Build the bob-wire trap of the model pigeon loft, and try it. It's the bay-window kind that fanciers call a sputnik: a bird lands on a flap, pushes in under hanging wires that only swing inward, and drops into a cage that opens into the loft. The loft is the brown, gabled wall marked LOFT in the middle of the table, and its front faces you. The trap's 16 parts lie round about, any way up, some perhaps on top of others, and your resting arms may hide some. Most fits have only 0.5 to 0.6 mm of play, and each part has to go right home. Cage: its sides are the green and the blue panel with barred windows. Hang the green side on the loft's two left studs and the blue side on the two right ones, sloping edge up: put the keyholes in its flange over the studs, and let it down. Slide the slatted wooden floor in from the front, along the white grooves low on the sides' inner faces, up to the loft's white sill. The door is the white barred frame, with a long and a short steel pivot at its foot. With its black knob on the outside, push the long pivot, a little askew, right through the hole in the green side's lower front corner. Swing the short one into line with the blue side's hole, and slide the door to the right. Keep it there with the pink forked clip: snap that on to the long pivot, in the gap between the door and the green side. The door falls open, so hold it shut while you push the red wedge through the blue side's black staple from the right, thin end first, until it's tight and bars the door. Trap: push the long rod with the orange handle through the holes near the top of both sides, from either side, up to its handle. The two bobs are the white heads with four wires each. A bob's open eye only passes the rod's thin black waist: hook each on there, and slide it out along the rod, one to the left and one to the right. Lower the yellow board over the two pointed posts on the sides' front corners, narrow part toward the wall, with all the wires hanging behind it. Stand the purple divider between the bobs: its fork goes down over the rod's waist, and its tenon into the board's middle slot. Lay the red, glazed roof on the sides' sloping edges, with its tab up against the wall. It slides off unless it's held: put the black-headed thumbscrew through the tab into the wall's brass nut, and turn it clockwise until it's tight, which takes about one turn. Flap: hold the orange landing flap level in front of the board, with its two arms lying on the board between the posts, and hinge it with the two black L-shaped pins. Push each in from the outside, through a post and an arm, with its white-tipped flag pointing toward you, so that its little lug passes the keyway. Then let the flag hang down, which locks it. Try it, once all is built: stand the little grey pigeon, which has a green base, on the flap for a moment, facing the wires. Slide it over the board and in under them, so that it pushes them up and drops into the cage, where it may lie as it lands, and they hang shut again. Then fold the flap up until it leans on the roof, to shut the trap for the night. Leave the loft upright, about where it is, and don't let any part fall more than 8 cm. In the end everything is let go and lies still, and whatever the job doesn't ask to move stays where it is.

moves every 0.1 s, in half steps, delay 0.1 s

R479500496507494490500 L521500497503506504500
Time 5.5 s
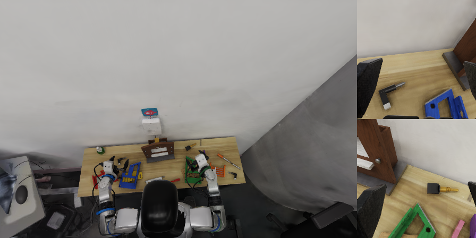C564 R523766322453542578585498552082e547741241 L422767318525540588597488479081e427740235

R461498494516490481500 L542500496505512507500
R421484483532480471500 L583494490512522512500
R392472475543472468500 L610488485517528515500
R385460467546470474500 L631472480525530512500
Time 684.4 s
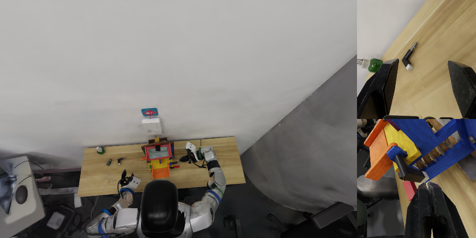C564 R506770315415551487519553583000e546724280 L428782303479552582577561481048e417731234

L430508532491432428500
L430508528494436428500
L443508521497442429500
L450506515500448433500
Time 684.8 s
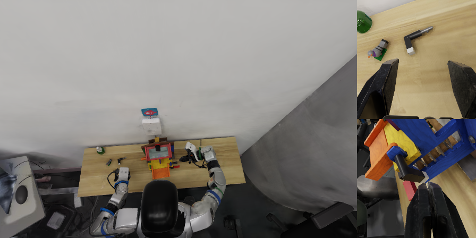C564 R506770315415551487519553583000e546724280 L418785307476567570597523511048e420735234

L463504511502462447500
L471500510503470459500
L483496507503484477500
L490494506504490488500
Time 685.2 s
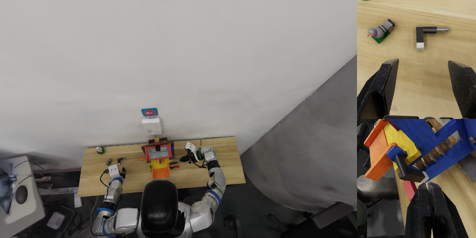C564 R506770315415551487519553583000e546724280 L414786307480572567596503526048e421735235

L493492505504496497500
L493492505
L493492505
L493492505
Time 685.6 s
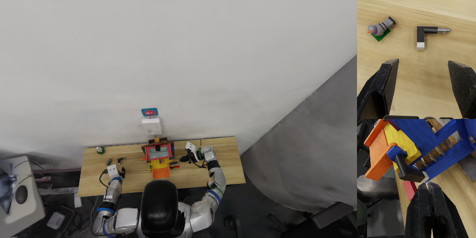C564 R506770315415551487519553583000e546724280 L414786308480572567596502527048e421736235

L496494504
L498496504
hold
hold
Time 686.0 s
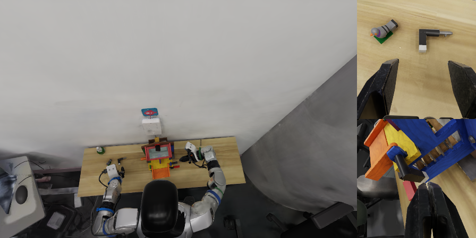C564 R506770315415551487519553583000e546724280 L413785308479571567596501528048e421736236

hold
L497514514501498498480
L494526526501498498480
L492528521500498500488
L492530512497500501500
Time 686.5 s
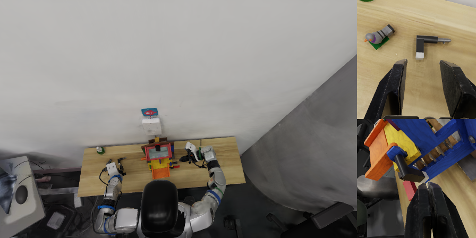C564 R506770315415551487519553583000e546724280 L412788312480571568595498530030e422738239

L495524511
L497522514
L496520512499500502500
L498516508
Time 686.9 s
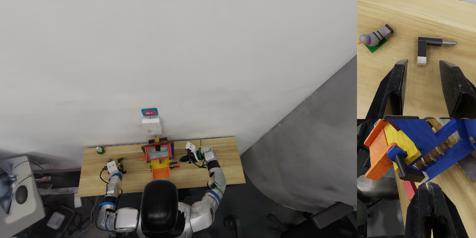C564 R506770315415551487519553583000e546724280 L412791314480571568595498531030e423739242

L496514507
L498514508
L497514510
L498514508
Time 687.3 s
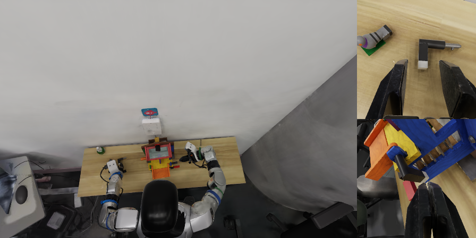C564 R506770315415551487519553583000e546724280 L411793316480571568595497531030e424740244

L500510504
L502506501
L503504499
hold
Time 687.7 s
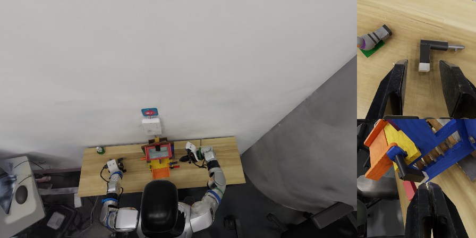C564 R506770315415551487519553583000e546724280 L411794316479571567595498532030e425740246

hold
L504502502
hold
hold
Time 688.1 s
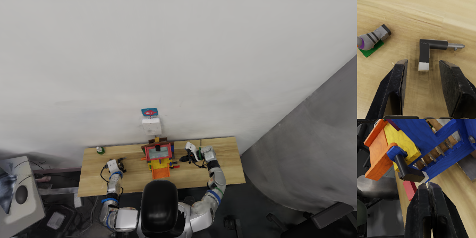C564 R506770315415551487519553583000e546724280 L411795316479571567595498531030e425740246

hold
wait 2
L499502502
L497504505
L496510509
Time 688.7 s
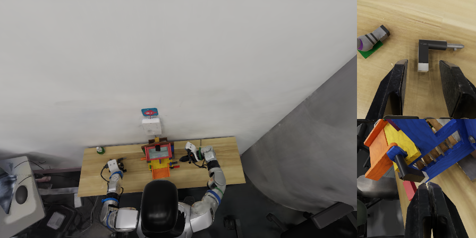C564 R506770315415551487519553583000e546724280 L411795317480571568595499530030e425740247

L495512511
L496512507
L495512506
L496512507
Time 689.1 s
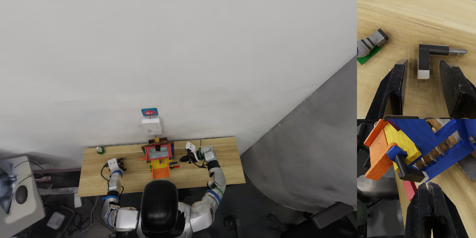C564 R506770315415551487519553583000e546724280 L410796319480571568595499530030e426741249

L496512509
L498510504
L500506500
hold
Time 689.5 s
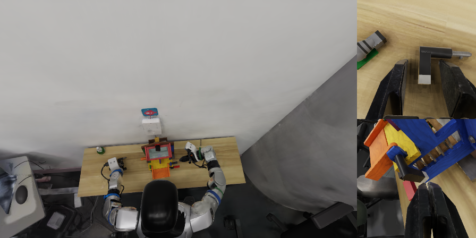C564 R506770315415551487519553583000e546724280 L410798320479571567595499530030e427741251

hold
hold
L501500498501500498470
L500500500501500498470
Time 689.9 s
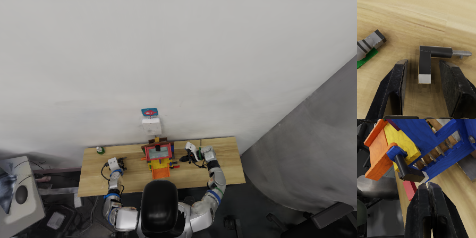C564 R506770315415551487519553583000e546724280 L410798320480571568595498530014e427741251

L500500500500500500483
L498500499500498500490
L500500500500498500490
L500500500500500500490
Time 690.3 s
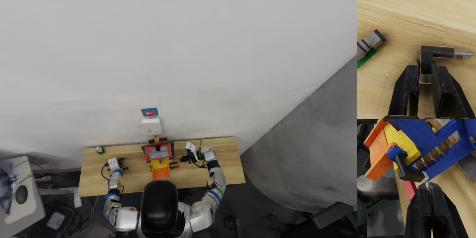C564 R506770315415551487519553583000e546724280 L410798320480571568595498530010e427741251

hold
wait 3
R507482499509488500540 L500480500
R513462495518478500540 L500460500
R512430495538458501540 L515442496500504500490
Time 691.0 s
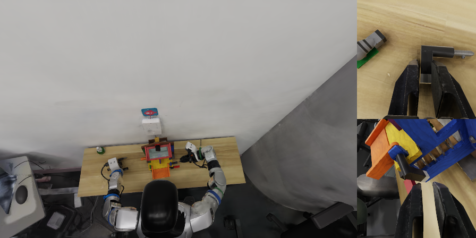C564 R507768314415551485515550585030e548722280 L410796319480571567596500530010e426740249

R502406492552444503534 L530438493500506500490
R484400488562434502521 L567438473496508503490
R475402483566432502509 L588436454492508507490
R466416483569434501500 L601428441493506510490
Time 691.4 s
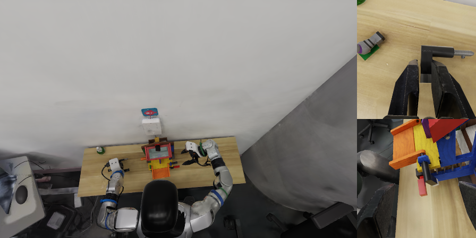C564 R506750313424559474478515597064e553714280 L420786312479574564596505526010e424739241

R456428480572434500500e509450509 L605418441497504510490
R445452480574438499500e504456509 L597422448502504505490
R433472473574440499500 L590428458504506500490
R410504471574446503500 L575446470504508496490
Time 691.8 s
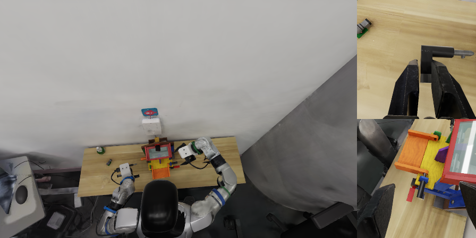C564 R497743309434572476445476580064e553709282 L436773304478573565597508524010e425739235

R397520478581452507500 L563462476503508495490
R389536481574464517500 L547474481501506494490
R391542481565474521500 L541480485501506494490
R415536487547486521500 L536484487501506494490
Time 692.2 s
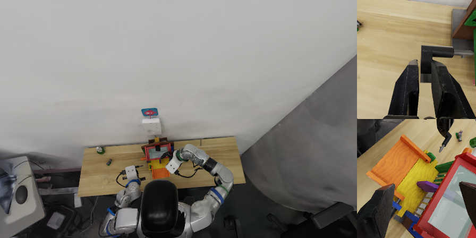C564 R479749305431572492435443550064e550713283 L443768302481572567597506522010e427741234

R435522492536492518500 L535486488501508494490
R465510498520496510500 L534486490499508493490
R484502501509498504500 L534486490500508491490
R495496502 L524490492501506494490
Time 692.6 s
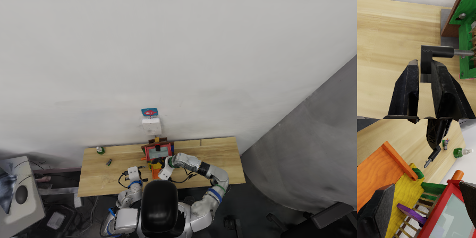C564 R473752304428569498437435542064e548716283 L447765301485572568598503519010e428741234

R495494502 L517496493
R495494502 L510500494
R493494501 L507502495
R495494502 L504502496
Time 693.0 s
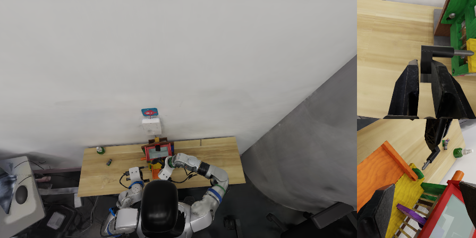C564 R473752304428569498437435542064e547716283 L448765300487572568598502517010e429741234

R496496503 L504500496
R498496504 L504500497
hold
hold
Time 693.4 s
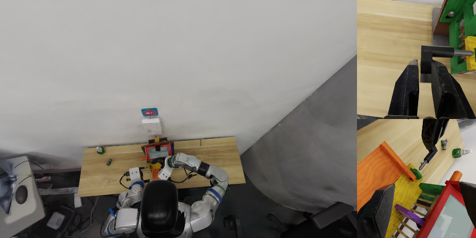C564 R472751304427568499437434542064e547716284 L449765300487572568599502517010e429741234

hold
hold
L505500503
L512500504
L510500503
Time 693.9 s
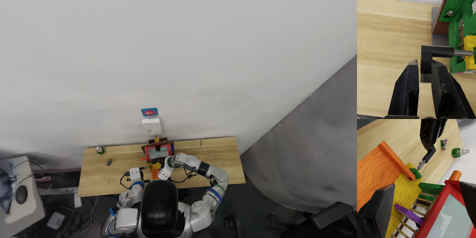C564 R472751304427568499437434542064e547716284 L450765300488572568599501517011e429742234

hold
hold
hold
hold
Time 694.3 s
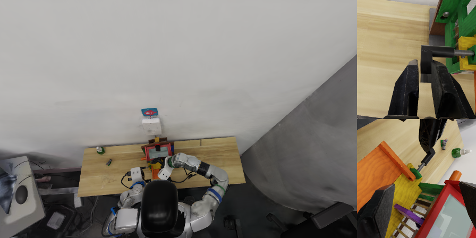C564 R472751304427568499437434542064e547716284 L451765300488572568599501517011e430742234

hold
hold
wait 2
L502498501
L504498502
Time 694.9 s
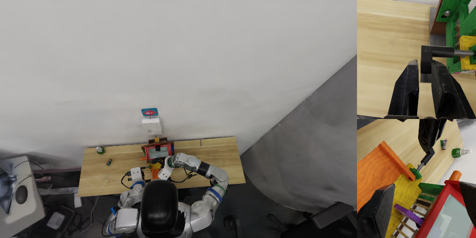C564 R472751304427568499437434542064e547716284 L450765300487572568599501517011e430742235

L508498502
L511500501
L513500500
L515500501
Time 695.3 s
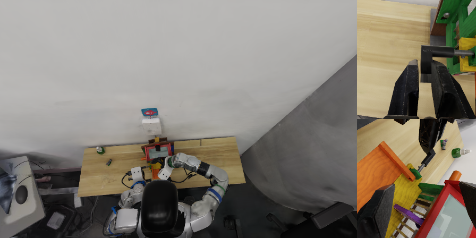C564 R472751304427568499437434541064e547716284 L451765300485572568598503518011e431743236

L513500502
L513500502
L510500503
L510498503
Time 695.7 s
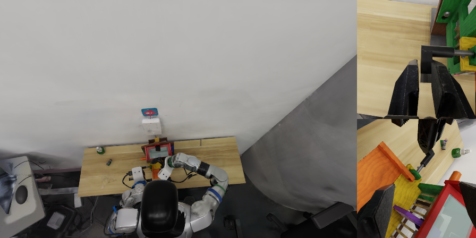C564 R472751304427568499437434541064e547716284 L451765300484572567598504519011e431743236

L510498503
L510498503
L510498503
L508498502
L508498502
L508498502
L508498502
L508498502
L506498501
L506498501
L508498502
L508498502
L508498502
L500498500
L495498497
L495496497
L490496497
